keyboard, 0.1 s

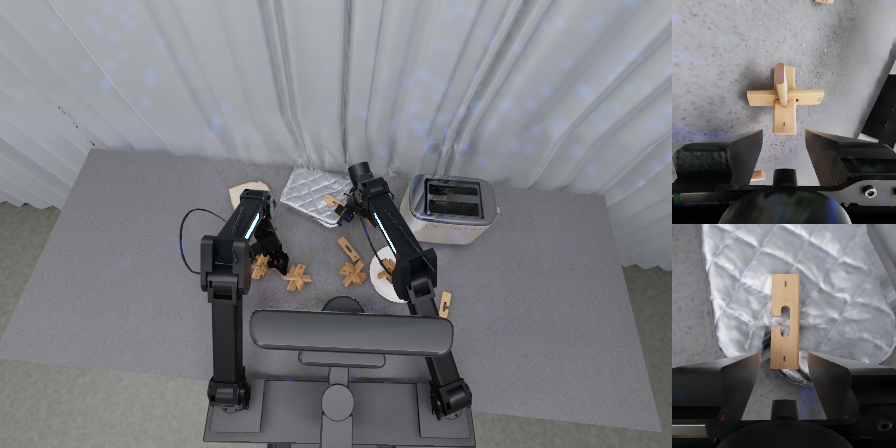R 41 978 479, -30 92 24, 58 -3 82, 41. L -149 972 271, 27 82 -51, 38 -57 -72, 43. Camera 1054, 1 92 39, 100 -1 0

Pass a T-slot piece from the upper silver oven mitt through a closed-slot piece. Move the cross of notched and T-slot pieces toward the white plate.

L> f1 w1
